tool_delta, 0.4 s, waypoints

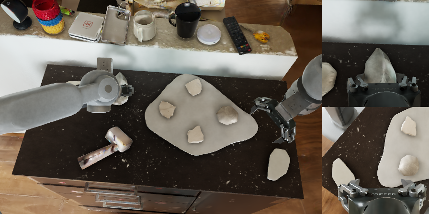R 301 767 319, -16 99 3, -56 -12 82, 101. L -151 851 500, 1 86 51, 100 0 -3, 76. Camera 862, 0 89 45, 100 0 0

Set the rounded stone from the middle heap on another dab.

R492430503505474455501 L520498463500500500459
